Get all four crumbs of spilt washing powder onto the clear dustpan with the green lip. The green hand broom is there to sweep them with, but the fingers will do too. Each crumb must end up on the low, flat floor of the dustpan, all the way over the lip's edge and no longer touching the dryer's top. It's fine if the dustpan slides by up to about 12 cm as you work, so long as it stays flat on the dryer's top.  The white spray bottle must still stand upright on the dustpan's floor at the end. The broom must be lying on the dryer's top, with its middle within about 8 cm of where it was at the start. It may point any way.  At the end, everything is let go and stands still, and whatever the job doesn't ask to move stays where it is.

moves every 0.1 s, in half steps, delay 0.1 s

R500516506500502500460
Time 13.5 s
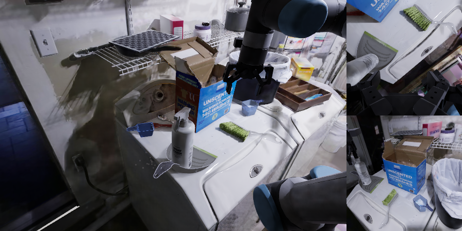C536 R556581394498600500600502493085

R501530511500504500460
R501566523500510500460
R503590530499516499460
R505618537499524499463
R506624541499530499476
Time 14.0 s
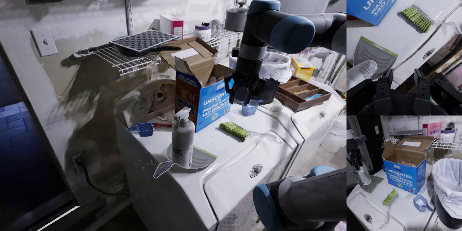C536 R556595399499600501599501484026

R506630541499534499490
R505630539499536499500
R503630538499536499500
R506630538499534499500
R506630535499530499500
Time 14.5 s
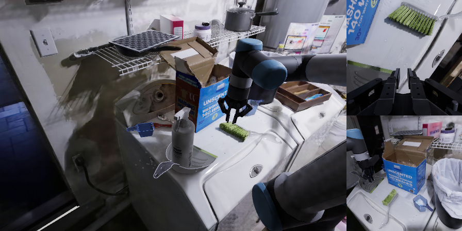C536 R557624409499600501591501458016

R506632532499526499500
R504620525499518499500
R504608520499510499500
R503574508
R503552503
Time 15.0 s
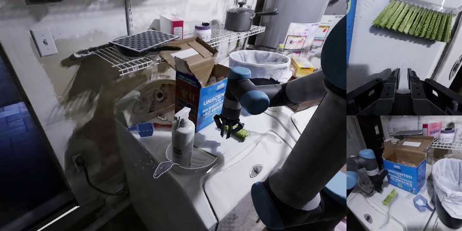C536 R557649415500600501585500447016

R503522497
R503512497
R501504496
R501504496
R501502496
R503502497
hold
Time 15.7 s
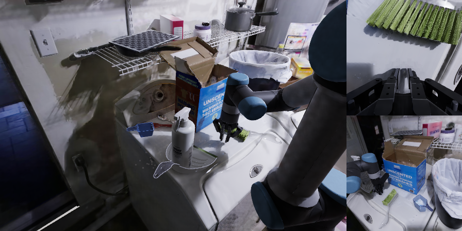C536 R558651415500600500585500447016

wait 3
R500504497
R498510496
R498512496
R499510499
R500506500
R500504500
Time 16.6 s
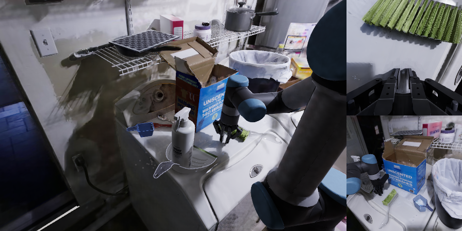C536 R558653415500600500585500447016

R499504499
hold
R500504500
hold
hold
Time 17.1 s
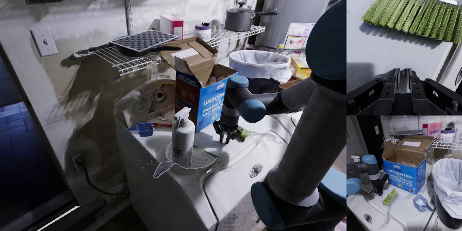C536 R558654415500600500585500447016

hold
hold
hold
R500502500
R500502500
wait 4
R500502500
hold
hold
hold
